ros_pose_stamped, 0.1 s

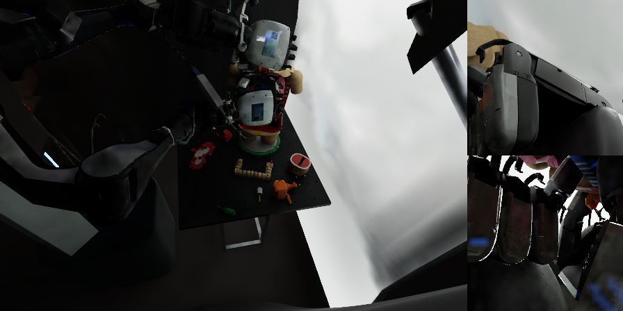R 558 -10 270, 43 66 61, -85 52 4, 13, tips 52 97 72, 53 59 76, 28 80 14, 41 79 -2, 54 79 -14. L 556 -16 311, 14 24 -96, 92 -39 4, 35, tips 38 -105 75, 39 -43 77, 23 -73 15, 37 -72 0, 52 -72 -12. Camera 352 -564 630, 14 64 -76, 97 -23 -2
right_pose: {position: {x: 0.5584, y: -0.0103, z: 0.2702}, orientation: {x: -0.198, y: 0.392, z: 0.448, w: 0.779}}
right_gripper: {position: 0.0134}
right_thumb: {thumb_x: 0.0517, thumb_y: 0.0974, thumb_z: 0.0720}
right_index: {index_x: 0.0531, index_y: 0.0588, index_z: 0.0765}
right_middle: {middle_x: 0.0277, middle_y: 0.0800, middle_z: 0.0143}
right_ring: {ring_x: 0.0407, ring_y: 0.0789, ring_z: -0.0018}
right_little: {little_x: 0.0541, little_y: 0.0788, little_z: -0.0141}
left_pose: {position: {x: 0.5560, y: -0.0164, z: 0.3114}, orientation: {x: -0.825, y: -0.549, z: -0.124, w: 0.060}}
left_gripper: {position: 0.0352}
left_thumb: {thumb_x: 0.0385, thumb_y: -0.1049, thumb_z: 0.0748}
left_index: {index_x: 0.0386, index_y: -0.0428, index_z: 0.0769}
left_middle: {middle_x: 0.0233, middle_y: -0.0727, middle_z: 0.0150}
left_ring: {ring_x: 0.0374, ring_y: -0.0723, ring_z: 0.0004}
left_little: {little_x: 0.0525, little_y: -0.0722, little_z: -0.0121}

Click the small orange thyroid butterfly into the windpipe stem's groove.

right_pose: {position: {x: 0.5590, y: -0.0121, z: 0.2714}, orientation: {x: -0.198, y: 0.389, z: 0.446, w: 0.781}}
right_gripper: {position: 0.0000}
right_thumb: {thumb_x: 0.0516, thumb_y: 0.0980, thumb_z: 0.0723}
left_pose: {position: {x: 0.5547, y: -0.0192, z: 0.3231}, orientation: {x: -0.825, y: -0.548, z: -0.122, w: 0.060}}
left_gripper: {position: 0.0455}
left_thumb: {thumb_x: 0.0384, thumb_y: -0.1061, thumb_z: 0.0750}
left_index: {index_x: 0.0385, index_y: -0.0417, index_z: 0.0772}
